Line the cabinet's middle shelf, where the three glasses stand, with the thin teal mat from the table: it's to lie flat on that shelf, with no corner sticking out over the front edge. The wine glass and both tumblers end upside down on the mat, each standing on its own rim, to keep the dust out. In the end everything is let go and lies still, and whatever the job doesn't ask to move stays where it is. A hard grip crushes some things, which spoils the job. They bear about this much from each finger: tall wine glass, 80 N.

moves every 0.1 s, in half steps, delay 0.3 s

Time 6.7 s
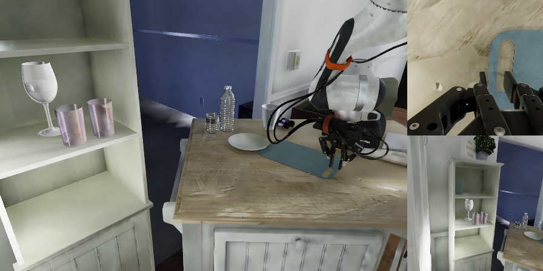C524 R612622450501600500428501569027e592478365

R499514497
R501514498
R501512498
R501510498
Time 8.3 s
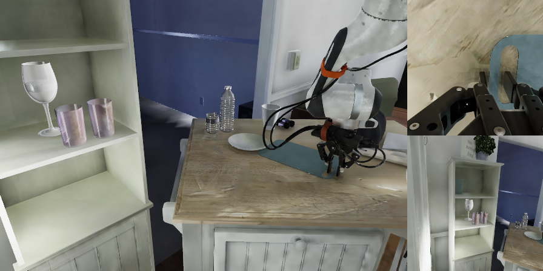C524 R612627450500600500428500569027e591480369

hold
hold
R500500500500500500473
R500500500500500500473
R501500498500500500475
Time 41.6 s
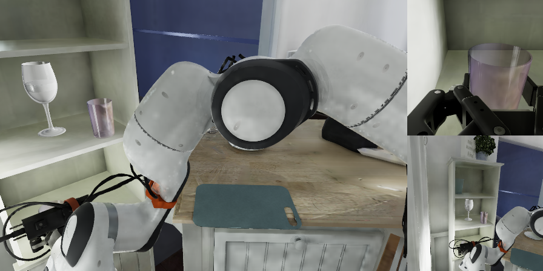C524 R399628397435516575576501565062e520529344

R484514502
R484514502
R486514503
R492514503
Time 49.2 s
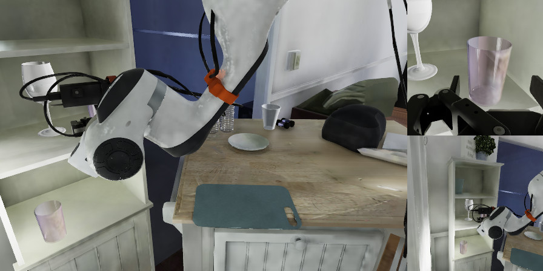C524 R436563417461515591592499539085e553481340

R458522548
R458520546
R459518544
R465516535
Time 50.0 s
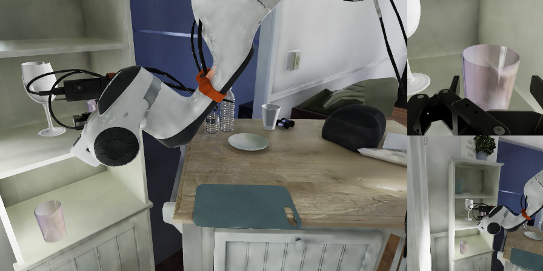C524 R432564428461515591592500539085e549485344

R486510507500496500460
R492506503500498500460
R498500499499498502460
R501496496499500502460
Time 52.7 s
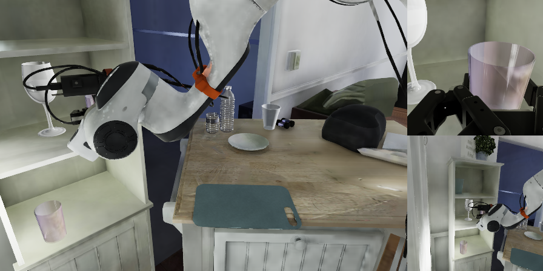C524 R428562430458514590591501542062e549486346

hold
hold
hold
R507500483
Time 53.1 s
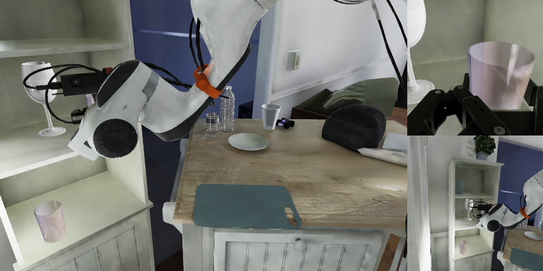C524 R429562430459515590591500541062e549485345

R514500465
R526498439
R537492422
R541488417
R547486413506502502490
R550486412506502502490
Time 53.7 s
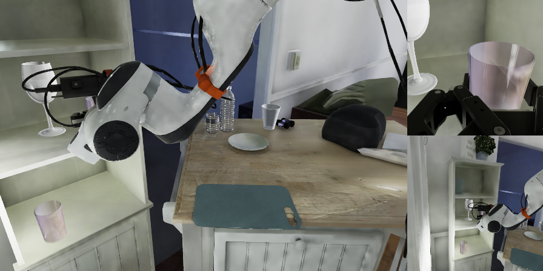C524 R430563426458517589591500542062e550484344

R552486411505504504490
R543486435504504506490
R539504440504504506490
R537524444504502506490
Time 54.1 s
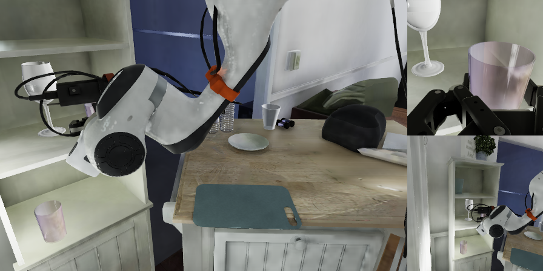C524 R435563413458517589590498543062e555480339

R538540442503502508490
R528560455503502508490
R518572471503502508490
R508584486503504508490
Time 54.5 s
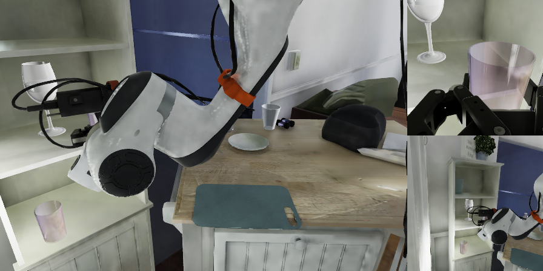C524 R441565403459517590591497542062e558477336

R497568497503502508490
R489572500503502508490
R483576500505500510490
R479584498506498511490
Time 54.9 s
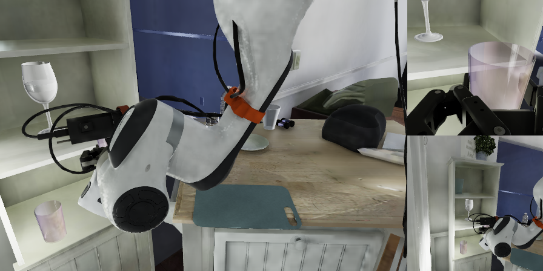C524 R446576398460518590591497541062e555479335

R475566499506498511490
R473572498506496511490
R470576499506496511490
R470584499506496511490
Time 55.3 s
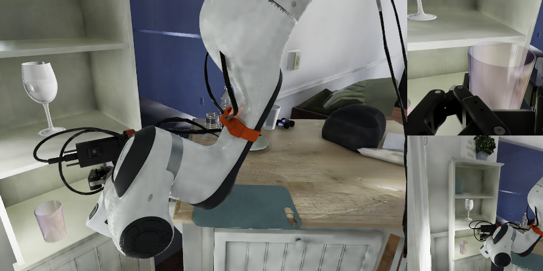C524 R448588397461518590592497540062e549483336

R472568500505498509490
R472574500505498509490
R470578499506496511490
R472586500506496511490
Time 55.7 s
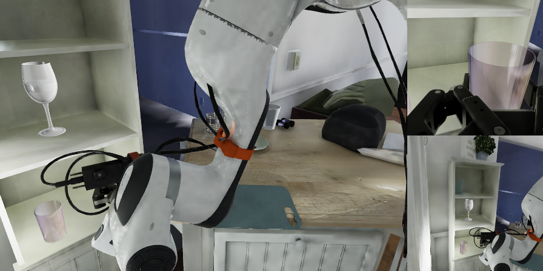C524 R449599397461518590592497540062e543489338

R472570500506496511490
R466572516507496509490
R458572531507496509490
R456570541506496511490
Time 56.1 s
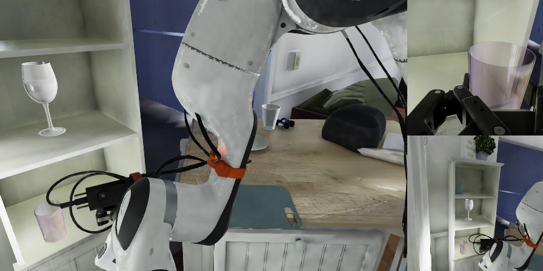C524 R449610397461519590592497540062e536495339

R449556559506496511490
R441542573506496511490
R442528572505496510490
R438522581503496510490
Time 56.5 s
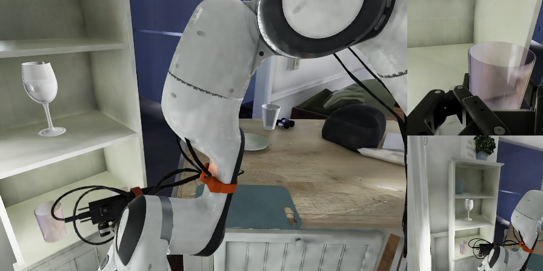C524 R447620400462518590592497540062e531503341

R438518585502496507490
R444516572502494505490
R448516567501494503490
R451516560501494503490
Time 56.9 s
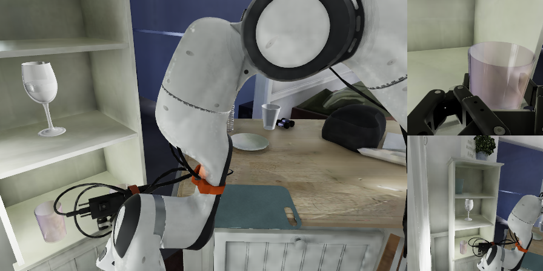C524 R442623410462516591592498539062e528509344

R450516556503494503490
R452516552504494501490
R459518538504494501490
R464520531504494501490
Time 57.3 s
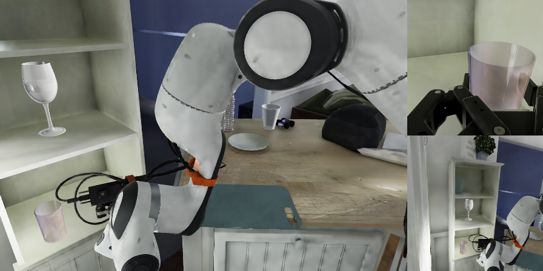C524 R438623420462516591592499539062e528512348

R466522525504494501490
R469526520504494501490
R472530517504494501490
R474532511504494501490
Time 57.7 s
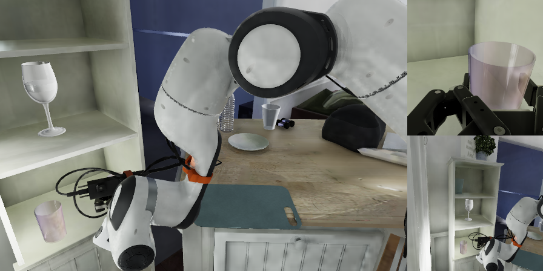C524 R435623426462516591592500539062e527515350

R477534508502494501490
R478530506502492501490
R479530505504492501490
R481530505504494501490
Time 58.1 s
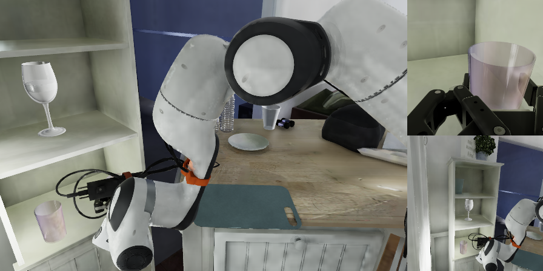C524 R434625427462516591592500538062e526518351

R481528505503494503490
R481522505503494503490
R481516505503494503490
R481512505503494503490
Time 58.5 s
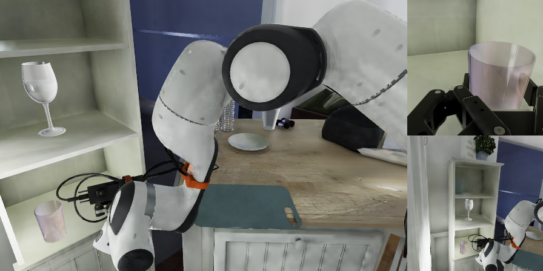C524 R434628427462516591592499539062e525520351

R481512505503494503490
R481512505503494503490
R485512505503496503490
R490510505
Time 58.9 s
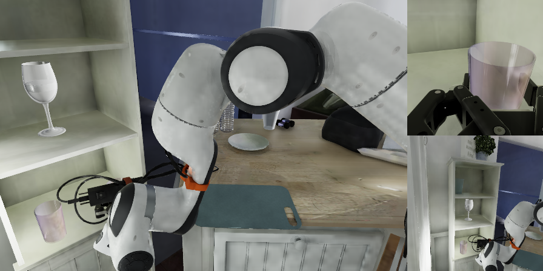C524 R434629427462516591592499539062e525521352

R493508502
R499508497
R501508496
R504508495
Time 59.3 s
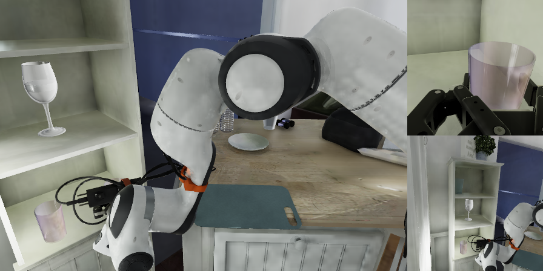C524 R432630428460514590591499541062e525523352

R504508495
R504506495500500500524
R502506494500500500524
R502504494500500500524
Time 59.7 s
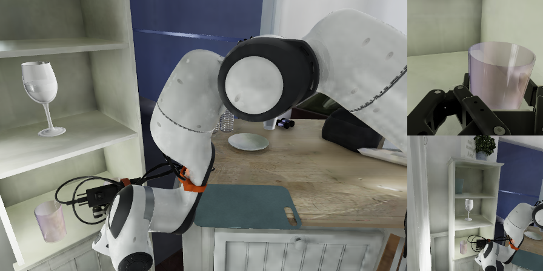C524 R431630428459514590591499541062e524523352

R501498496500500500517
R498486499500500500508
R495478502
R503472486
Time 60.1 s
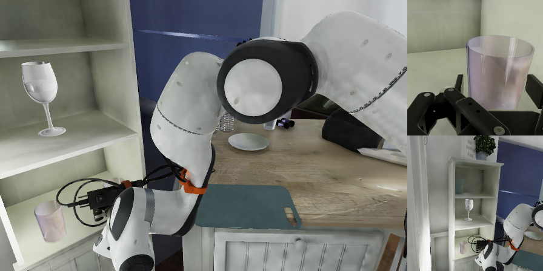C524 R432632428459515590591500541081e524524352

R512470468
R525464443
R539456423
R549448418
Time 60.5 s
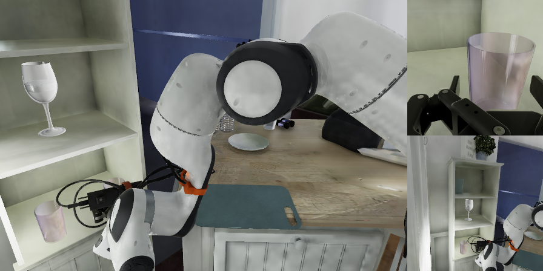C524 R432632427459515590591500541085e524524351

R556440412
R561434412
R565430412
R555436436
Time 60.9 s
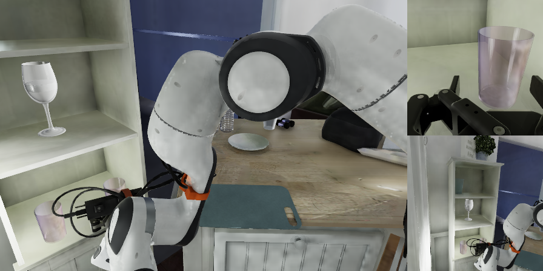C524 R433632417457515589590500543085e524521348

R547408437501500498460
R538378437501496498460
R522344444499492497460
R522366461501496496467
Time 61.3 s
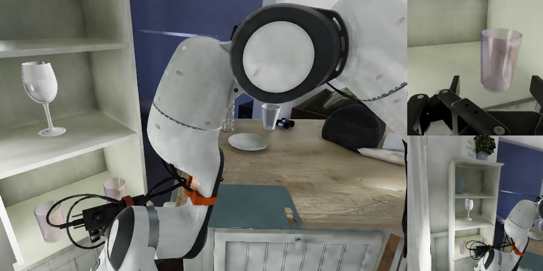C524 R437628405457515589590500544084e526513343

R515358467500492494477
R511354472499490491486
R502342468497488490500
R497328464497486490500
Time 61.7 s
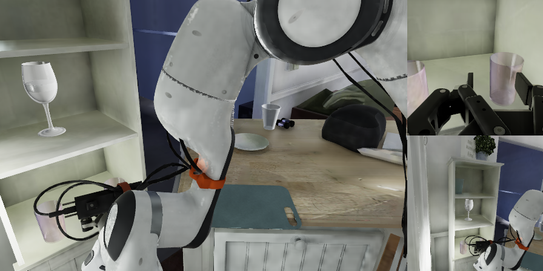C524 R436612398452515587588503548050e532502339

R497322464498484488500
R499324465498484488500
R502328468498484488500
R491342490497486490500
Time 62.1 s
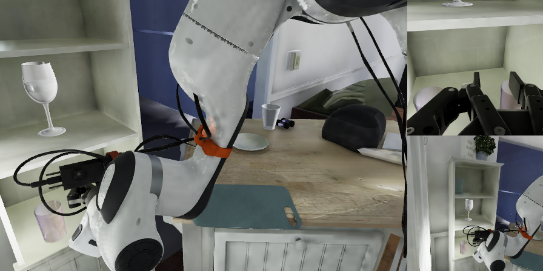C524 R431593394447517583584503554040e541490337

R477354510497488490500
R466398538499492491500
R455438560501496492500
R450474573501500492500
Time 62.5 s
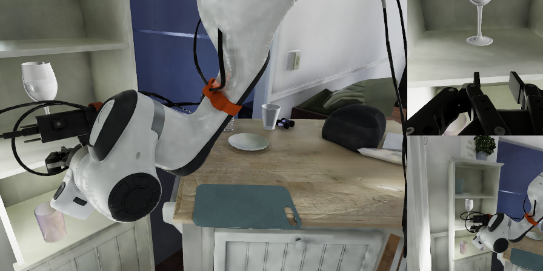C524 R426570390439519577579503561040e553480335

R458494557501500492500
R451504558503500493500
R444506560503500493500
R436502569502498494500
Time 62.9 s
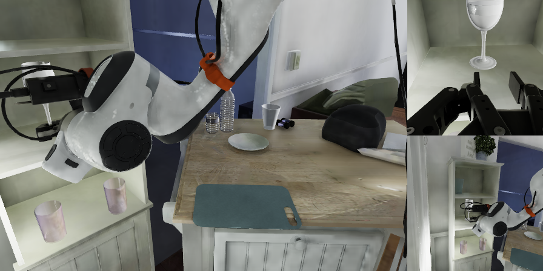C524 R420560397438520575577503563040e555479337

R448498557502498494500
R445496562504498495500
R443496562504498495500
R442494561504498495500
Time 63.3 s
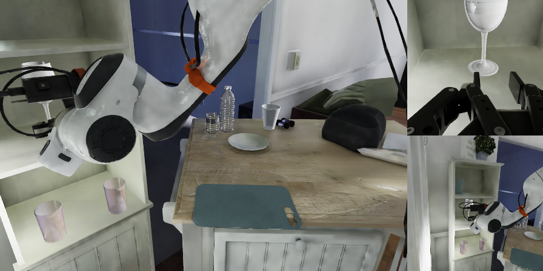C524 R413562406438521576578502563040e549484341

R445494558504498495500
R460494542
R465492535
R469490529
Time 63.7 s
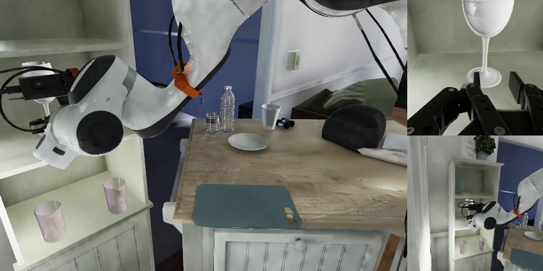C524 R406563414439521576578502563040e543490345

R472488528
R476486527
R481488527
R483488526
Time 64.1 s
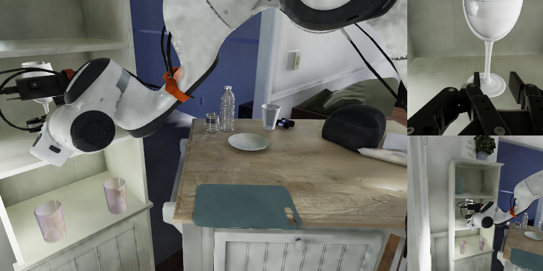C524 R401564419438521576578501563040e540495348

R484488524
R485488522
R486486518
R490486513
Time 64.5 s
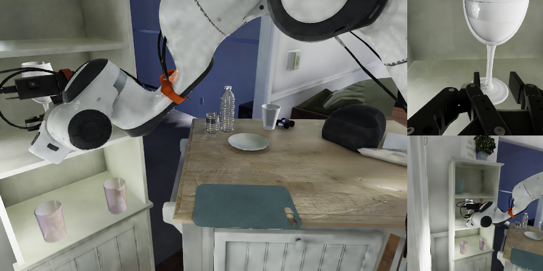C524 R399565422438521576577501563040e538498350

R496486511
R499486508
R502486507
R502486507
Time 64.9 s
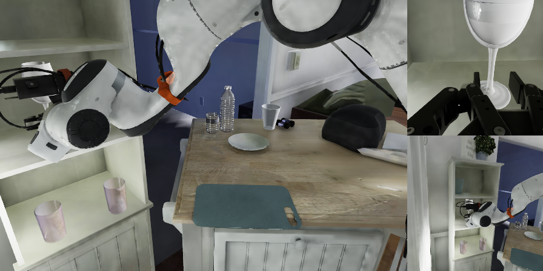C524 R397565424438520576577501564040e536500351

R502486507
R502486505
R501490503
R503494499
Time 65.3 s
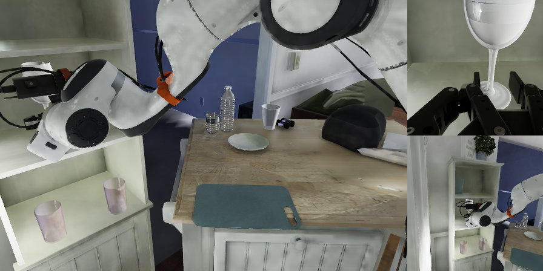C524 R397565424438521576577501563040e536500351

R503498497
R503498497
R503498497
R503498497
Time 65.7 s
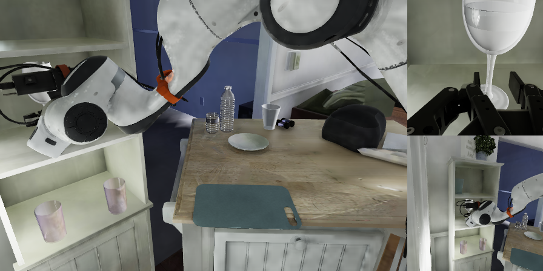C524 R397563425438521576577499563040e536500351

R505498498
R496502509
R487506521
R473510535
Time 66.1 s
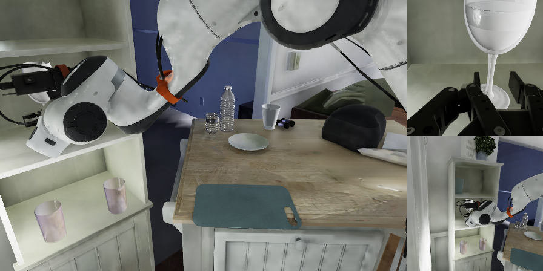C524 R396563425438521576577499563040e536501352

R462516543
R460520536
R460522531
R459522527
R460518525
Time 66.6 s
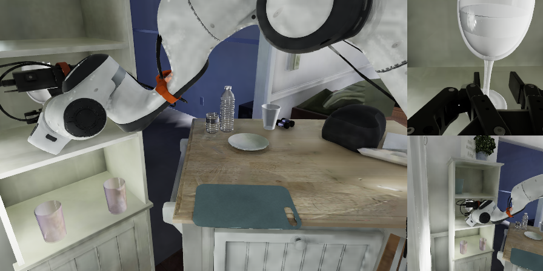C524 R395563429439522576578499563040e536503353

R462516526
R468514522
R475514514
R480512507
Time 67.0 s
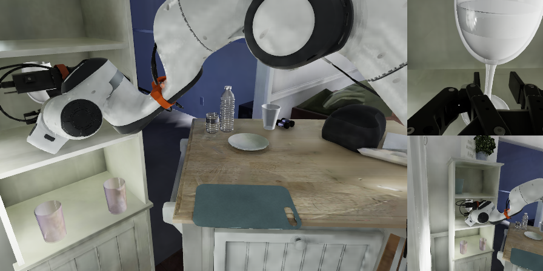C524 R392565433439522576578499563040e533508355

R481510503
R484510502
R487510501499498502460
R488510502499498502460
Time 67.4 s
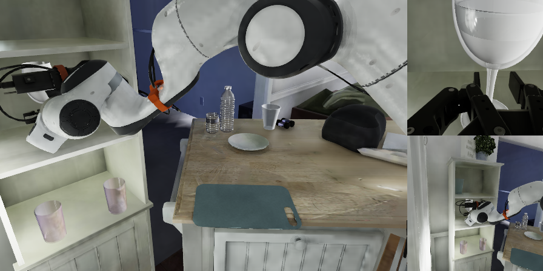C524 R390565435439522576578499563040e532511357

R491508501500498500462
R495504502502500501472
R497500501502500501482
R500498500502500501490
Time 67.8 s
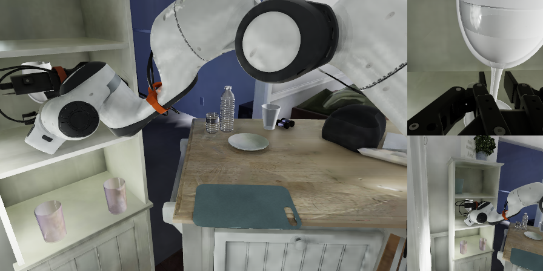C524 R389566435438522576577500563024e531512357

R503498499500500500490
R503498499500500500490
hold
hold
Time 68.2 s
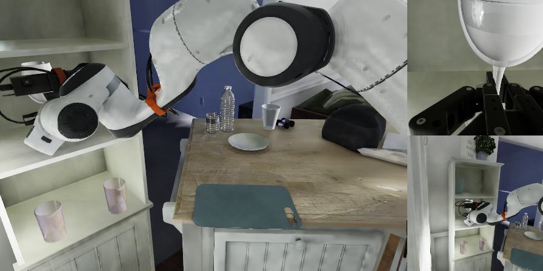C524 R388567435438522575577500563010e531514357

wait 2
R503492499
R503486499
R503476499
R503466499
R503468499
R503474497
R505482498
R505488498
R505492498
R505492498
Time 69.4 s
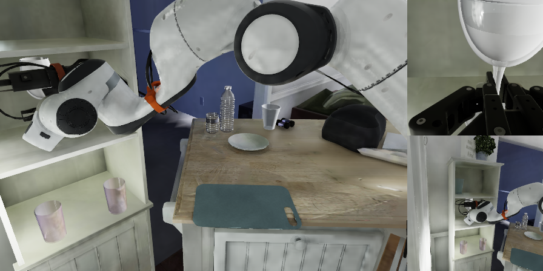C524 R388564435438521576577500564010e531513357

R504494500
R504498500
R504502500
R504504500
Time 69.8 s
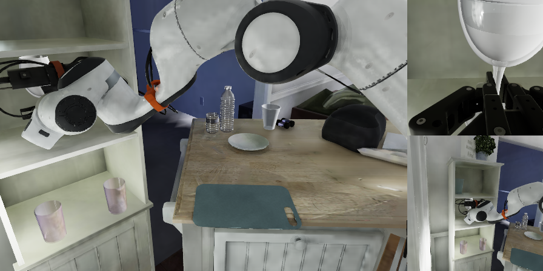C524 R388562435438521575577500564010e531512357

R505504498
R503502499
hold
hold
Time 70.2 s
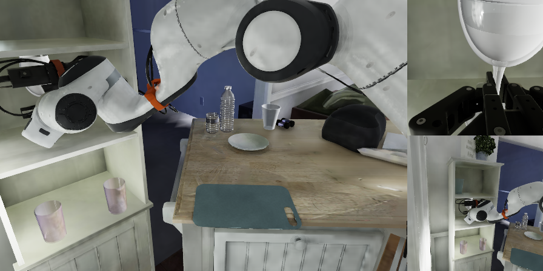C524 R388562435438522575577500564010e531512357

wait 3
R512500485
R524500471
R541498450
R556492434
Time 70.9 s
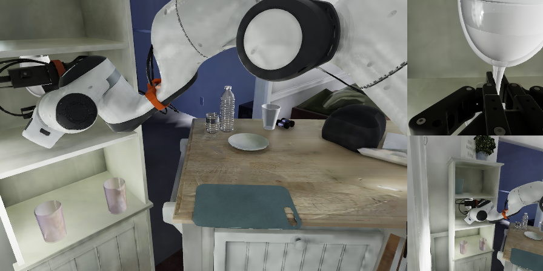C524 R389562435438522575577500564010e532511357

R560486429505502504490
R567484423505502504490
R573484424505502504490
R578484423504502506490
